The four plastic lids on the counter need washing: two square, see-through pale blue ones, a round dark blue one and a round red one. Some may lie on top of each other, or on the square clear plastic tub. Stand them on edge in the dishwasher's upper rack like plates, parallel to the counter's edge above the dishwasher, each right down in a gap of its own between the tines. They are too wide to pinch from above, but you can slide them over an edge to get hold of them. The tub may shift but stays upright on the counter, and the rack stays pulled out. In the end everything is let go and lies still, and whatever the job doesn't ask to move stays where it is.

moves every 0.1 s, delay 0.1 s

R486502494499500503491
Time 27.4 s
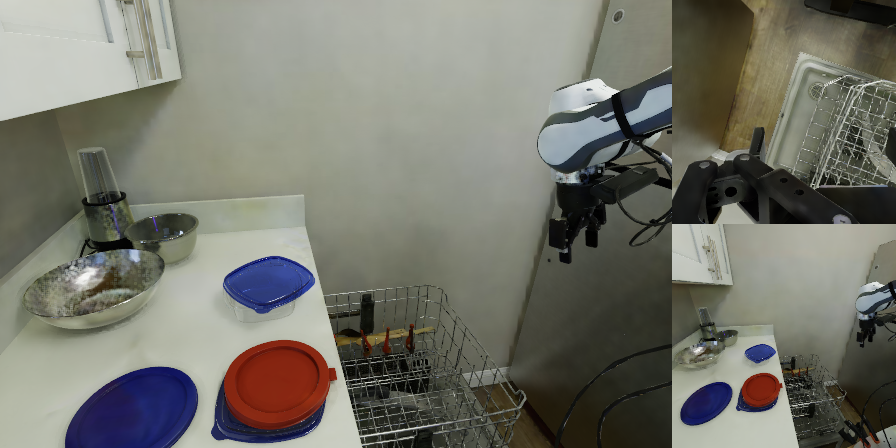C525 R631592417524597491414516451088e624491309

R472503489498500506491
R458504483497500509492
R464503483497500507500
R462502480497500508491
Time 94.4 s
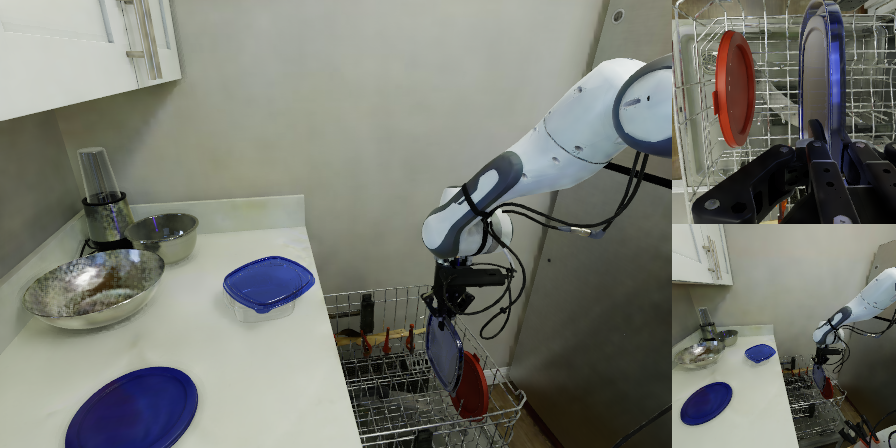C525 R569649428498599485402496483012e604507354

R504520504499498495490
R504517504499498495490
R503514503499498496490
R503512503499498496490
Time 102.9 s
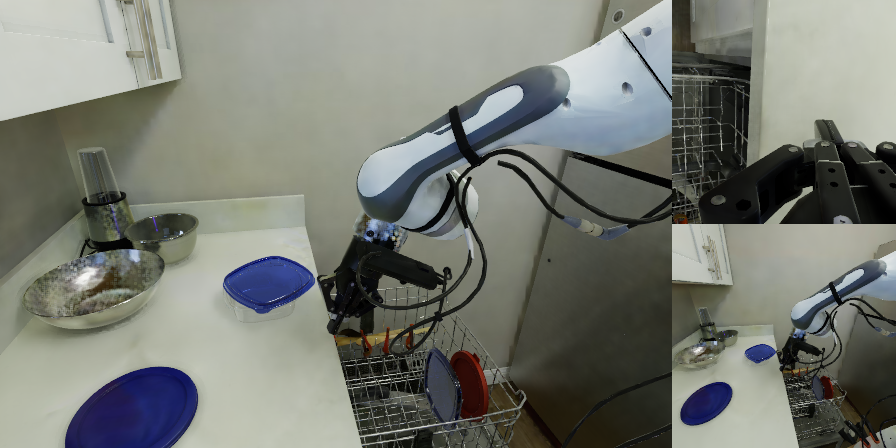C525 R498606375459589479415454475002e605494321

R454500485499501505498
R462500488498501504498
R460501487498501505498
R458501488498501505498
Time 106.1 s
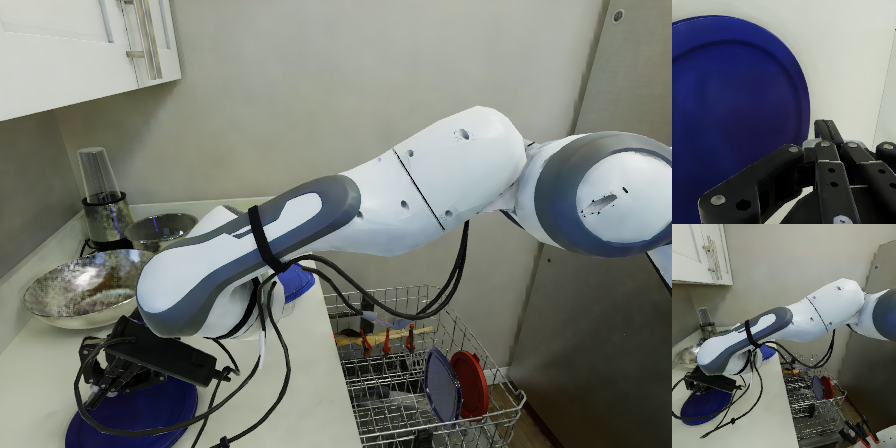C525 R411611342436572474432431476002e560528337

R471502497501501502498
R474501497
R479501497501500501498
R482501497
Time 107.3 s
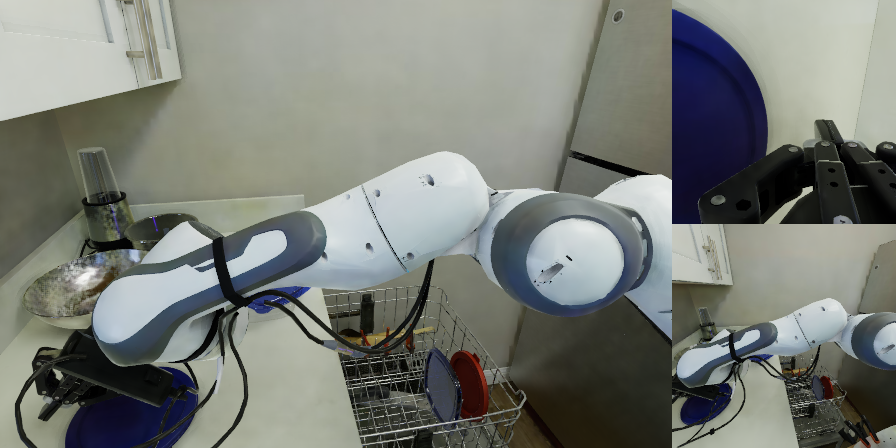C525 R398612339432568474436427477002e552540334

hold
hold
hold
hold
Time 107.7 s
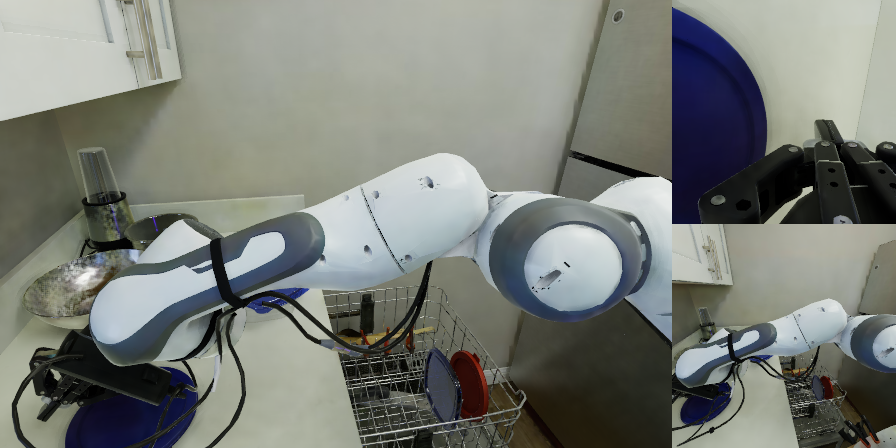C525 R398612339433570474435428476002e552540333

hold
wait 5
R498509500
R495518499
R494524499
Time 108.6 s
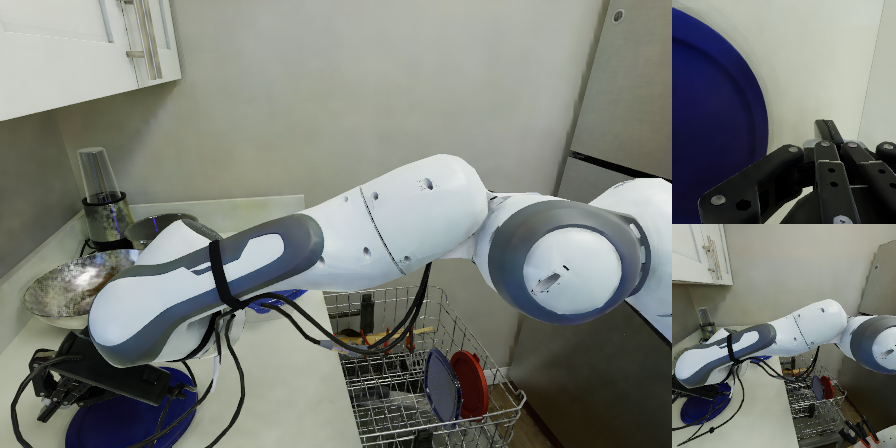C525 R398613339434570474434429476002e551541333

R492527499
R492523499
R493518500
R500510503501501503498
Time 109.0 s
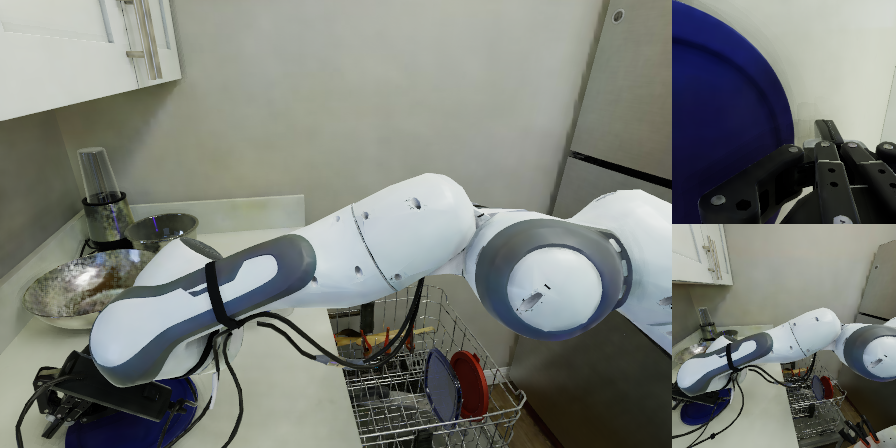C525 R397621338435571473433430476002e550545333

R506503506502501503498
R520499510502500504498
R535497513501500503498
R548497516
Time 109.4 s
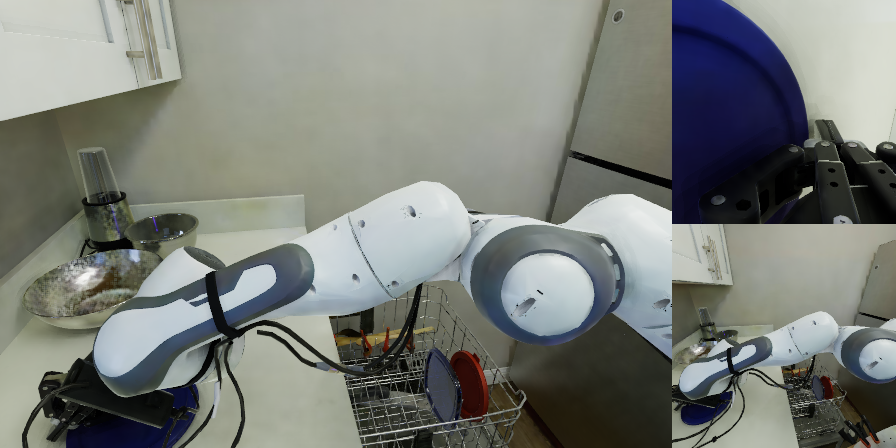C525 R398624340433570475434429476002e551545336

R558495516
R564495514
R566495511
R568496510
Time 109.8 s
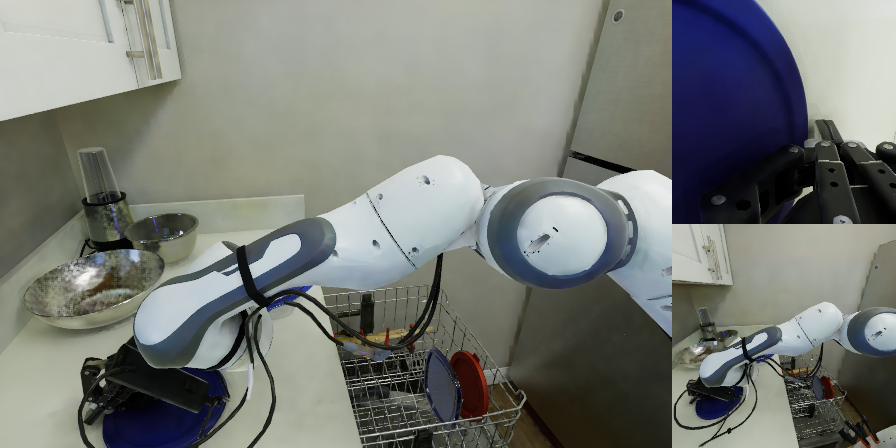C525 R410623348432569474435427478002e558537343

R568496509
R568496509
R567496510503499499498
R566496510503499499498
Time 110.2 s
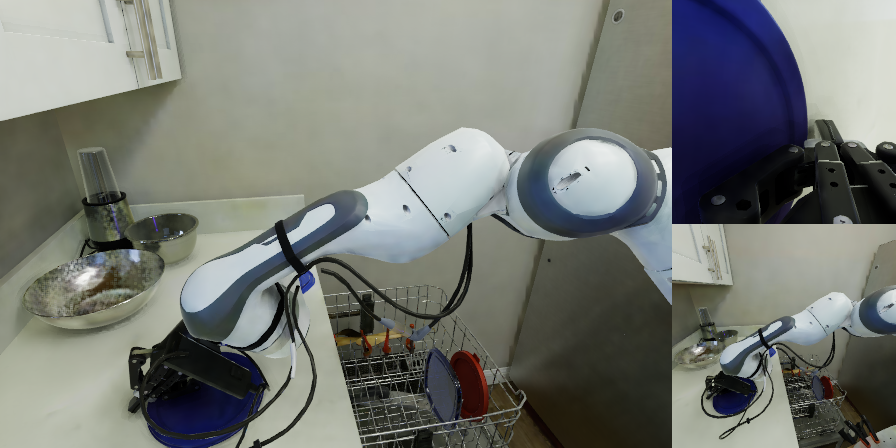C525 R424623352432569473435427478002e567529350

R566496510503499499498
R566496510503499499498
R565496511503500500498
R565496511504500500498
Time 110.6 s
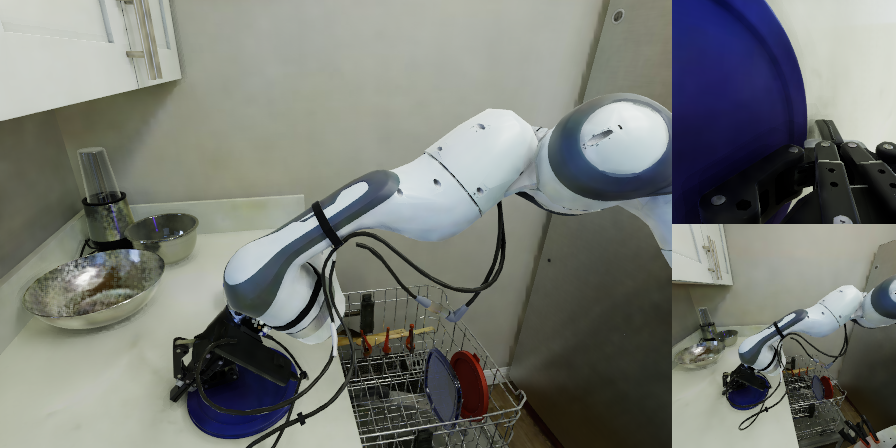C525 R439623358432568472435427478002e578523356

R564497511504500499498
R564497511504500499498
R563497511505500499498
R563497510505500499498
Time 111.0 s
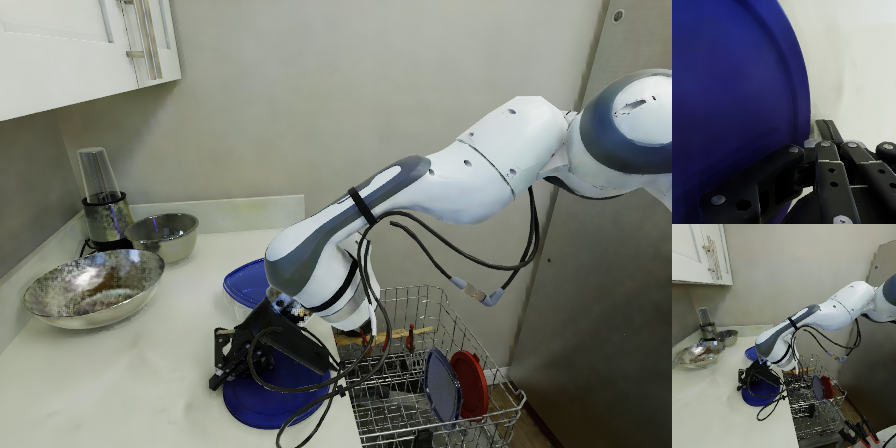C525 R453623363432568472436426479002e589519360

R562498511505500498498
R553499508505500498498
R545500504505499498498
R534484499504499498498
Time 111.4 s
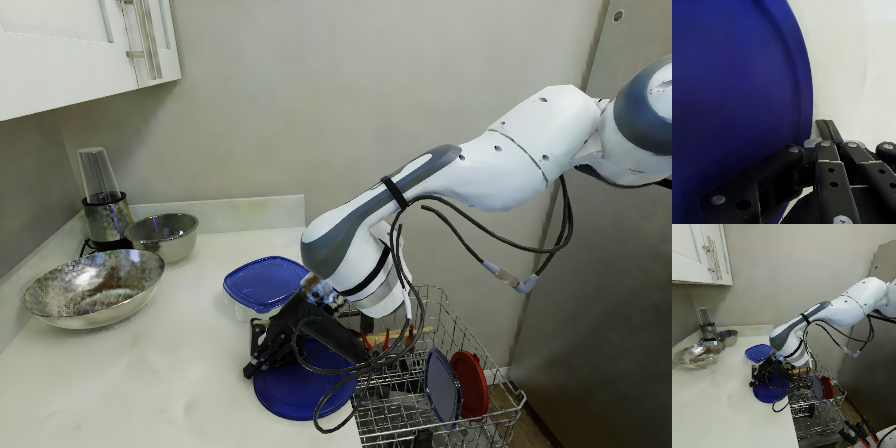C525 R465622368431567473436426479002e599515362

R527468496504499498498
R534466500503499500498
R545471504503500502498
R551483506503500502498
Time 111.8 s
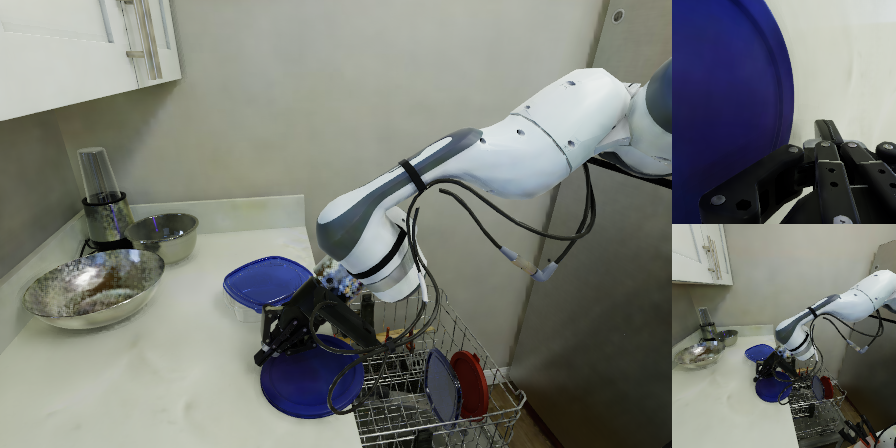C525 R470613369429565472438424480002e606511359

R557496508502499503498
R558503509501499504498
R558506509501499505498
R556505508500500506514
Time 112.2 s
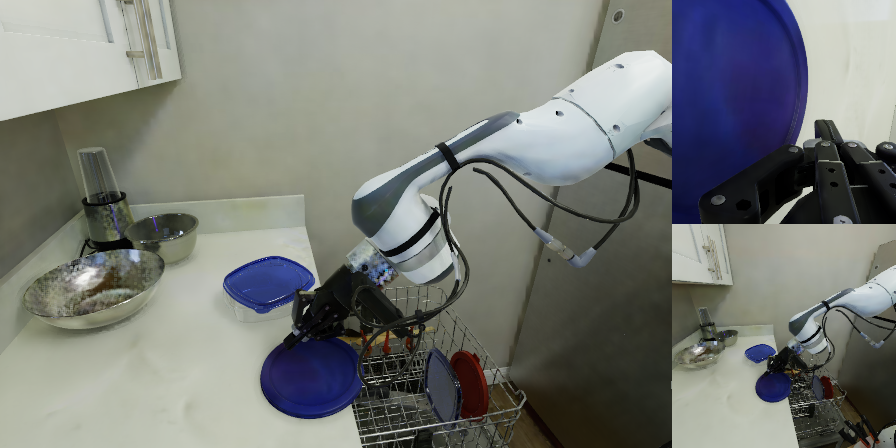C525 R484611374427562472441421481002e619507358

R554504508500500508500
R552503507499499508500
R551502507499499509495
R550502507499499509492
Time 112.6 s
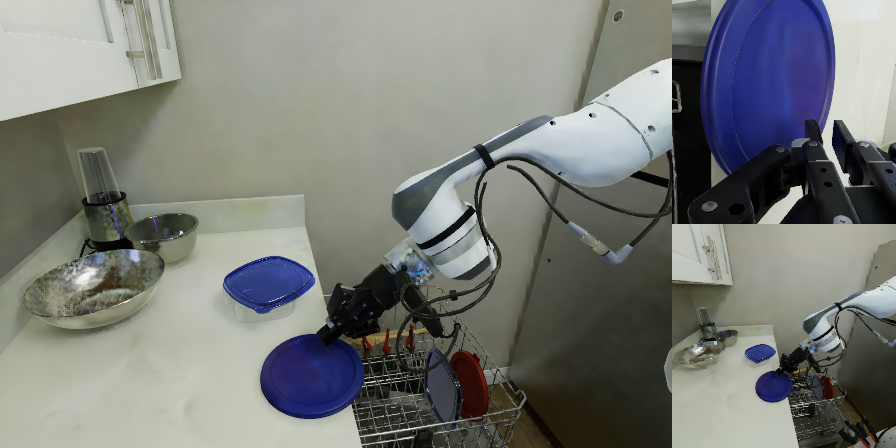C525 R499613380422556471447417483015e632509359

R549502507500500509493
R547506506499499514515
R546510505497499518515
R537515502496499522533
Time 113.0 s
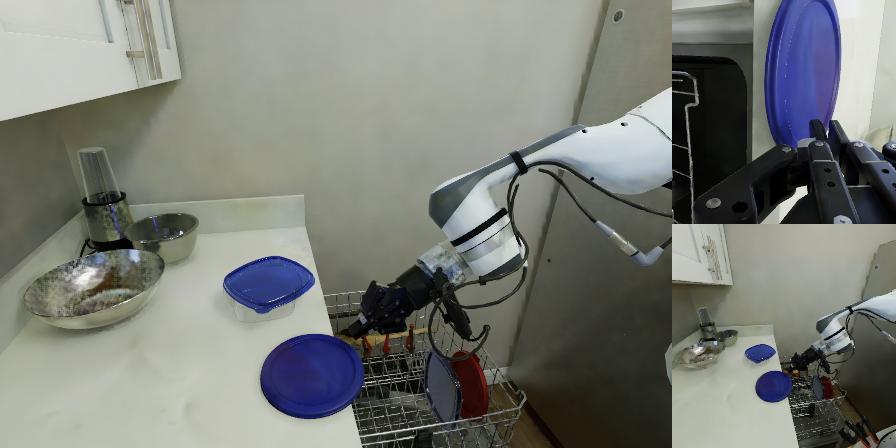C525 R513614384416546470456411487019e646514360

R527517500494499525524
R515517497494499528535
R507515496494499528530
R491511495495500527524
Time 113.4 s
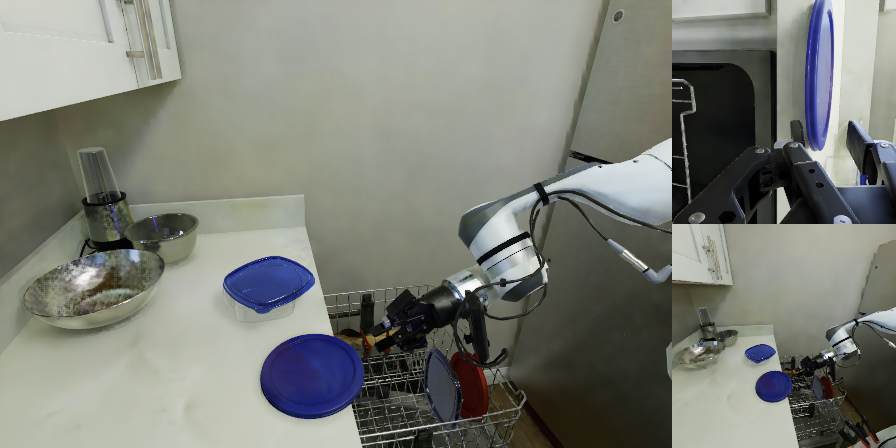C525 R522621385409523467477403496047e659529367

R479507494496500523515
R472504492498500519506
R471501492500500512500
R475498494502499507500
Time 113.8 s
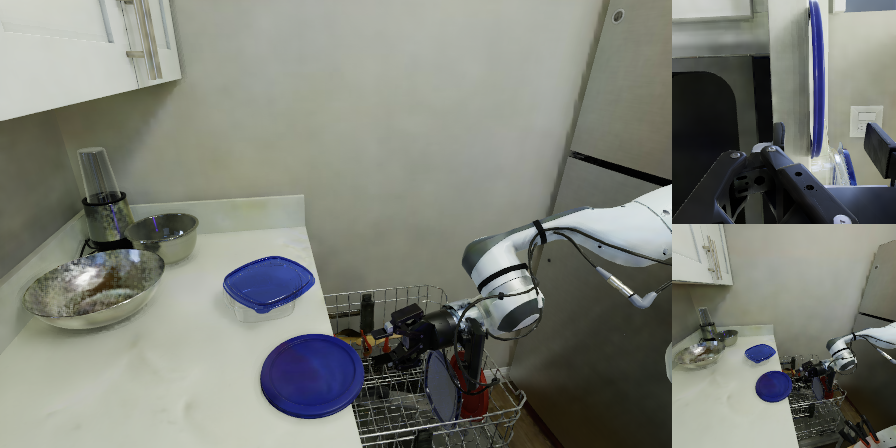C525 R517624383406502467497400503062e665547374

R480497496503500503500
R485497498504500501500
R488499498505501499500
R488499498505501499500
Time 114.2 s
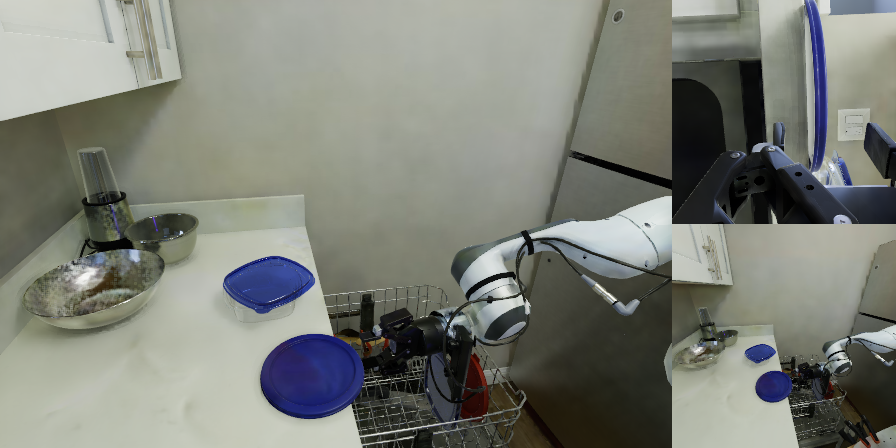C525 R512623381406498465501400504062e663554378

R488499497505501499500
R487498497504501499500
R489497499504502499500
R492497500504502499500
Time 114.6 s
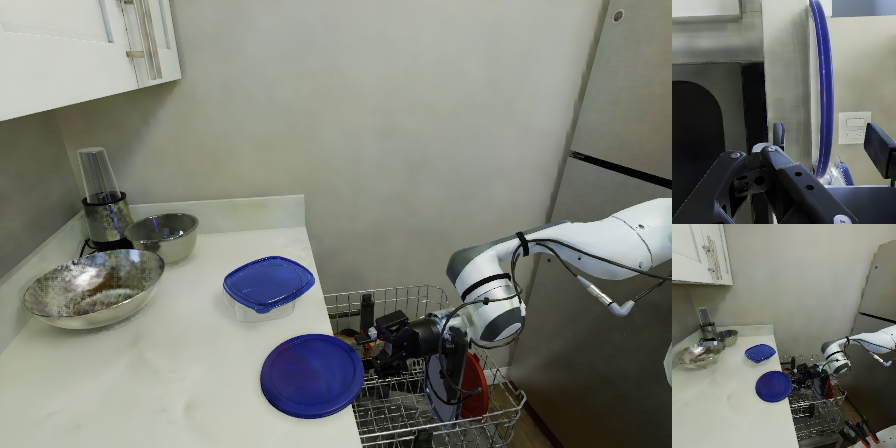C525 R510624380406498465501400504062e662555379

R494497501504502499500
R496497501504502499500
R496497501504502498500
R496497501504502498500
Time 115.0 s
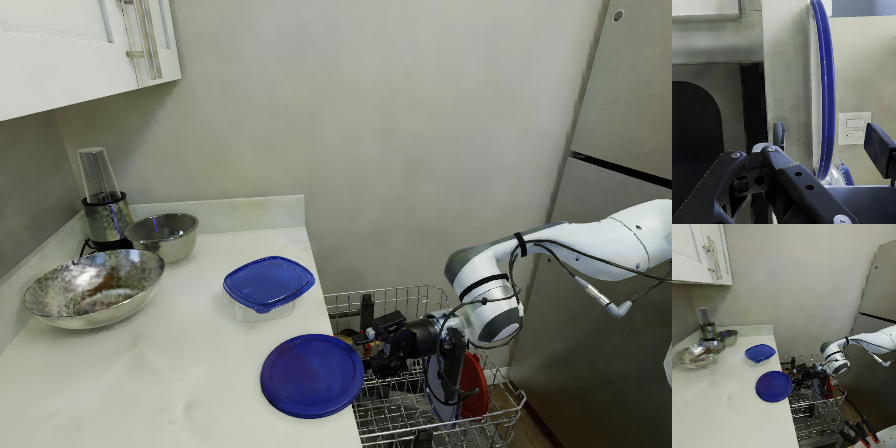C525 R509624380406498465501400503062e661555379

R497497500504501498500
R499498497503500499500
R501500496
R503502497
